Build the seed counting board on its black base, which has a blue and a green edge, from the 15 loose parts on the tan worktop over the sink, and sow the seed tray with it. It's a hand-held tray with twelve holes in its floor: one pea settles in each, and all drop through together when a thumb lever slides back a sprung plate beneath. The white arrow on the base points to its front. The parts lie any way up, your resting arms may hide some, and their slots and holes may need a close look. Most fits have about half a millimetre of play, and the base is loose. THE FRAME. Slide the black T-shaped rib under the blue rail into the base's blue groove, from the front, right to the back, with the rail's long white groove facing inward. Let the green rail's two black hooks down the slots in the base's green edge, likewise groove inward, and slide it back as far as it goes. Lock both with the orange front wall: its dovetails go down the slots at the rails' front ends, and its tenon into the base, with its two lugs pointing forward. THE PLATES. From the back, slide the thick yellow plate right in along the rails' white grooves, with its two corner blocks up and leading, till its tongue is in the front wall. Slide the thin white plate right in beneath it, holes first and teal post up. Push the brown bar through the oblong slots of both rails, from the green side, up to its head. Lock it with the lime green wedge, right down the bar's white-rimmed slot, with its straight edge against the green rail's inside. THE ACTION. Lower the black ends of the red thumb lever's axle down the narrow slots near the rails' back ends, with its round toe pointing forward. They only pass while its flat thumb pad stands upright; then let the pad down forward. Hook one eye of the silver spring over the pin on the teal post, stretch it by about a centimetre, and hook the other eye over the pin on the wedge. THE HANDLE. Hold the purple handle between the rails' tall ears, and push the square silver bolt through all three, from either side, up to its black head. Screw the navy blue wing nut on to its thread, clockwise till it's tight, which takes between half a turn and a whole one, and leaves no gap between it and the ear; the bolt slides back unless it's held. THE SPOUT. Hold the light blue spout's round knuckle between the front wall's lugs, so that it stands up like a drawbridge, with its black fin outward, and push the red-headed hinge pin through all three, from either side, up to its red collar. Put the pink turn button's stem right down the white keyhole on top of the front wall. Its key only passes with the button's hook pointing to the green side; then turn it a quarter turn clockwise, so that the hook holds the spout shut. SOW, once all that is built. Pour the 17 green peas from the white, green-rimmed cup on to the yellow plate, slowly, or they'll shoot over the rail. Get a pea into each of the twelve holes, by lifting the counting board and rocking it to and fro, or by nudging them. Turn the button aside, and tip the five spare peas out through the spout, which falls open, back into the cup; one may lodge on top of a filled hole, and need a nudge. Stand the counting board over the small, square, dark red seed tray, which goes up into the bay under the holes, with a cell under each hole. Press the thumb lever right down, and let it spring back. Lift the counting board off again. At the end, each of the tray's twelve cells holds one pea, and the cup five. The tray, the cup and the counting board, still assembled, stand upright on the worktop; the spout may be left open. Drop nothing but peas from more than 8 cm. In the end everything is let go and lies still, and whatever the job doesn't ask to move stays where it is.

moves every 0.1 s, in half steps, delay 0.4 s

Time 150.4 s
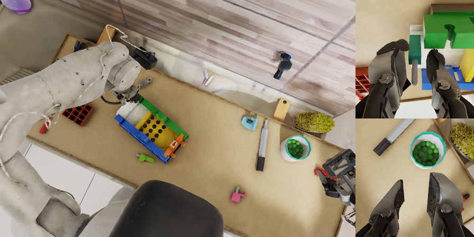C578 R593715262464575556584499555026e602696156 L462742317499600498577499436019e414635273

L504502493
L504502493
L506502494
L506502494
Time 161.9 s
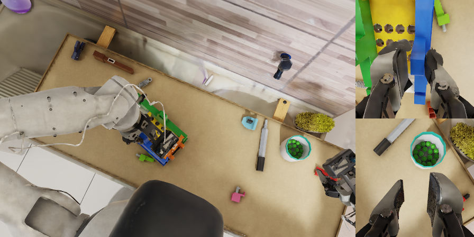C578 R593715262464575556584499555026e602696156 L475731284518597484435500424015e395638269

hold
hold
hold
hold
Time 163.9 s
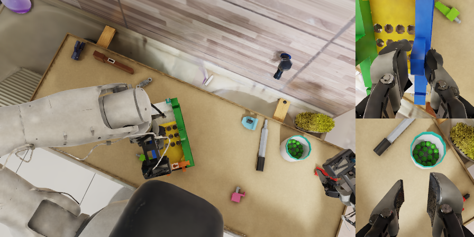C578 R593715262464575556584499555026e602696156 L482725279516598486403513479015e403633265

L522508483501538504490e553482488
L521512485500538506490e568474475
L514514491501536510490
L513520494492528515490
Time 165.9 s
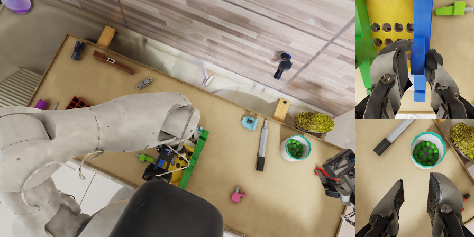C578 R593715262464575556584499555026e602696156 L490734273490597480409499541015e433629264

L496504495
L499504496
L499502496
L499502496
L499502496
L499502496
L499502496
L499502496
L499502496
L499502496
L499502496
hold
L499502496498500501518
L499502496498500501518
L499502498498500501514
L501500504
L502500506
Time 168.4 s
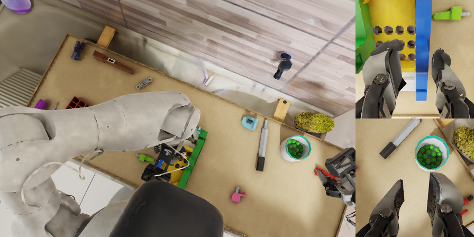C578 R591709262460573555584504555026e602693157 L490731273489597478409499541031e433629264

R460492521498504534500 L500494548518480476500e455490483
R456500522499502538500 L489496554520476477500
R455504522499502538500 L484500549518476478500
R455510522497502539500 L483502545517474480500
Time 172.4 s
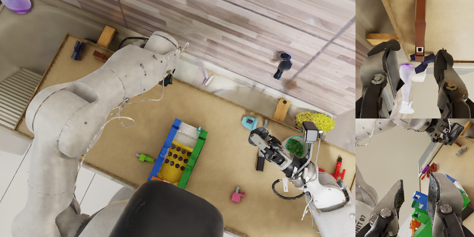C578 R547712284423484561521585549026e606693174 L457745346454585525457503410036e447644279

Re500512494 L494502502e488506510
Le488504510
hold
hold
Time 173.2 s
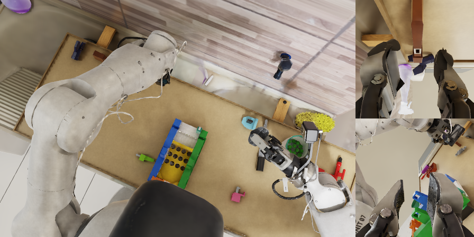C578 R547712284423484561521585549026e606694173 L454746347452585523457500410036e446646281

hold
hold
L490516503
L483528507
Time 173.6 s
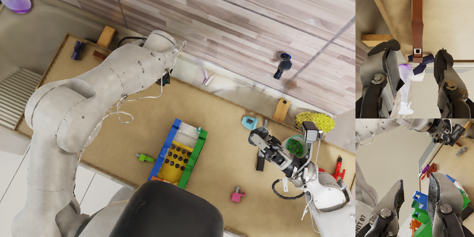C578 R547712284423484561521585549026e606695173 L454746347452585523457500410036e446646281

L482532503
L486526502498498499500
L492516500
L492512502
L495512504
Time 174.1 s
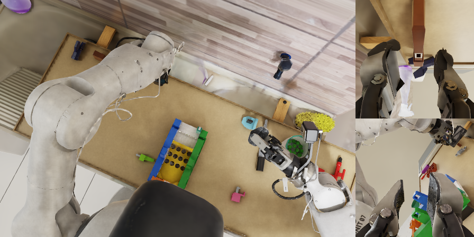C578 R547712284423484561521585549026e606695173 L452749348452585523457501410036e445647283

L494512502
L495510504
L495510504
L494508502
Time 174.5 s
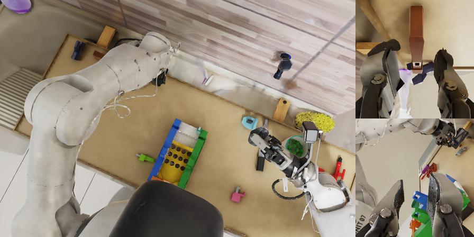C578 R547712284423484561521585549026e606695173 L451752348452585522458500409036e444649284

L496508501
L496508501
L496506501e490506507
Le492504507
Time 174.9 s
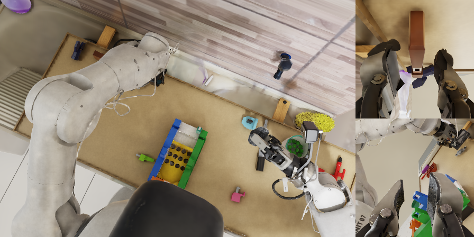C578 R547712284423484561521585549026e606695173 L450754349452585522458500409036e444650285

L502502499500500500463
L502500499500500500463
L502500499500500500476
L502500499500500500488
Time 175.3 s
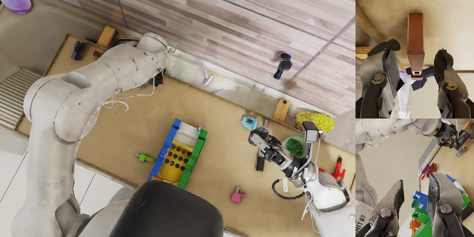C578 R547712284423484561521585549026e606695173 L449755349452585522458500409036e443651286

L502500499500500500488
L502500499500500500488
hold
hold
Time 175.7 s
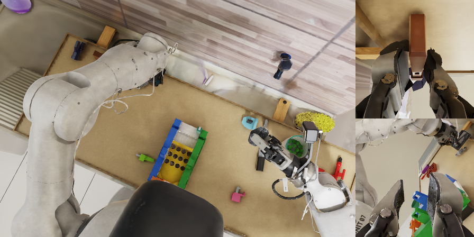C578 R547712284423484561521585549026e606695173 L449755349452585522458500409013e442651286

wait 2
R478502509500500500511 L500482500
R453502519498502501511 L500464500
R441498525498498501507 L513452494495492489490
R442494528 L527454485487484477490
R466496519 L534458487485482471490
R484498503 L536464487485482471490
R498500501 L533468486483482472490
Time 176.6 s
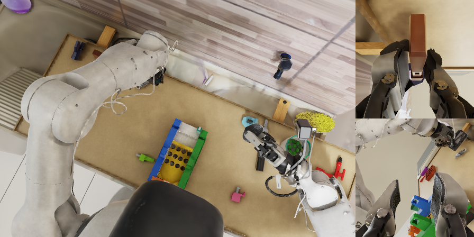C578 R542712287424484563522585548036e606694176 L450752348453586520459498409013e441649285

L537474484482482468490e404542540
L544480480481482466490
L540478481482482470490
L535478483483482472490
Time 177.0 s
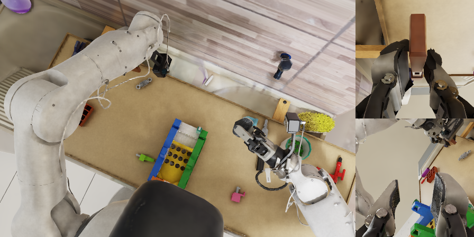C578 R536711290423484562521585548037e607693181 L456744344468595504471494405013e434648286

L533478484483482472490
L533476484483482472490
L533478484481482472490
L531478484481482472490
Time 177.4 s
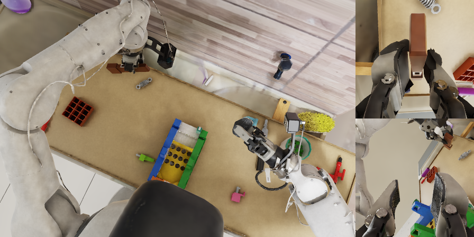C578 R536711290423484562521585548037e607693181 L464739340490599487482486403013e420654291

L530480482483480472490
L530478482484480474490
L534478481483482472490
L536476482483482472490e459524504
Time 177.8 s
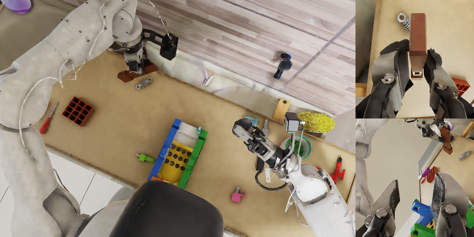C578 R536711290423484562521585548037e607693181 L472734335514596474490475404013e416656292

L531478480481482472490e456530505
L535478477480482470490
L535480479480482470490
L533480479481482472490
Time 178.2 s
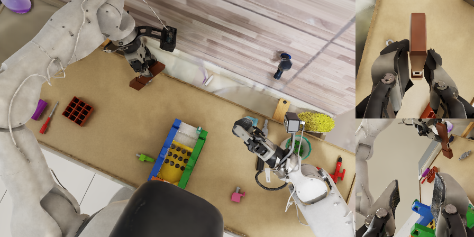C578 R536711290423484562521585548037e607693181 L479729332536587466498464407013e410658292

L531480480481482472490
L533478479481482472490e455538497
L533480479481482472490e453542498
L535478479480482469490
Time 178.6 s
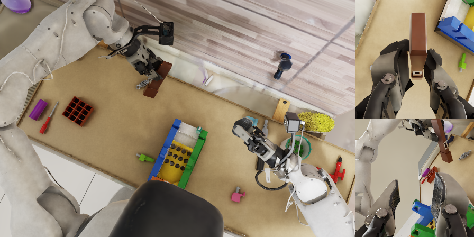C578 R536711290423484562521585548037e607693181 L487725328558572461501452412013e401663292

L533480477480482470490
L533480477481482472490
L533480477481482472490
L533480477481482472490
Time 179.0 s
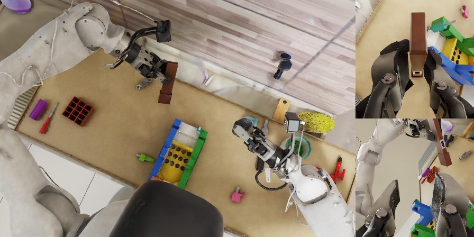C578 R536711290423484562521585548037e607693181 L494720324576552462502440420013e394669291

L531482478481484472490
L530482476481484472490e480534496
L532482475481482472490e480536498
L533480477481482472490
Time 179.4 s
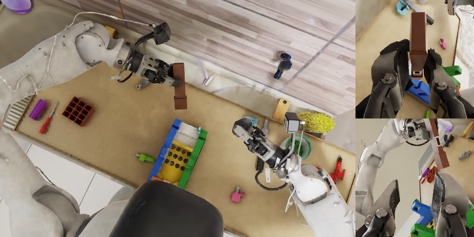C578 R536711290423484562521585548037e607693181 L502715321590530469499430429013e388673290

L532482475481484472490
L529484479482486474490
L523488478485488479490
L519488481488490483490
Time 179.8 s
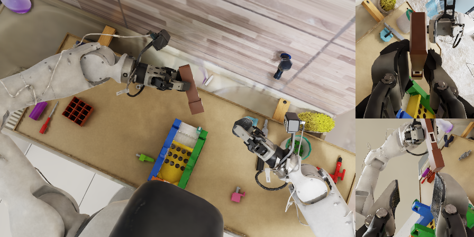C578 R536711290423484562521585548037e607693181 L509711317598507479492422438013e385679289

L513494488493496490490
L510496491494498494490
L510492493495494491490
L510492491495494491490
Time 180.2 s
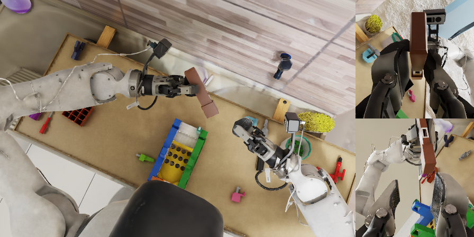C578 R536711290423484562521585548037e607693181 L514707314599488490485417446013e385683290

L510496491494496494490
L508494493496496493490e515492508
L508494491496496493490e515490508
L508494491496498493490
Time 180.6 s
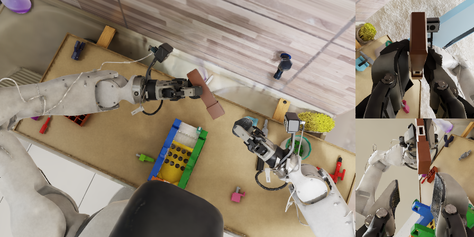C578 R536711290423484562521585548037e607693181 L516706313598481495481416449013e386684291

L506496494496498495490
L503500495
L501498498
hold
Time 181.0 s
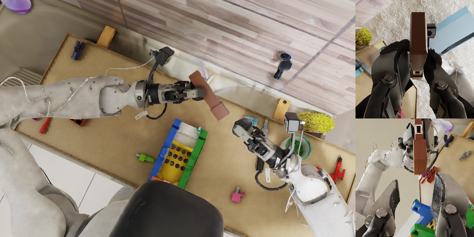C578 R536711290423484562521585548037e607693181 L518705312597476499479415451013e388683292

hold
hold
R487498512
R475496522501498498500
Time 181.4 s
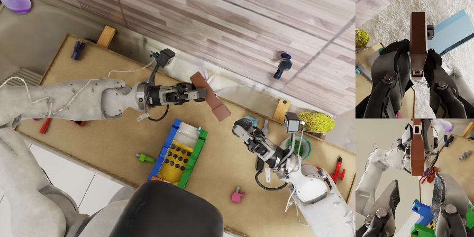C578 R536711290423484562521585548037e607692182 L519705311597475500478415452013e389684293

R471494521
R479496519
R488498510
R490500507
R490498509
R488498508
